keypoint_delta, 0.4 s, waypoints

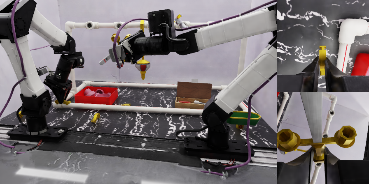R -44 67 764, -77 10 63, -26 -95 -16, 20. L -343 319 855, -45 89 8, 8 -5 100, 12. Camera 383, 0 31 95, 100 0 0

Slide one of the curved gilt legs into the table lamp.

R500500500496486497503514502 L532472463522453605502460639
